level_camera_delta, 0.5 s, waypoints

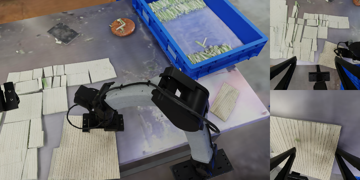R -125 790 331, -19 98 -2, 98 19 9, 98. L -362 506 282, -11 90 43, 96 -2 29, 98. Camera 813, 0 84 54, 100 0 0

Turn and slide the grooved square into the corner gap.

R490499499500493500500 L500500500
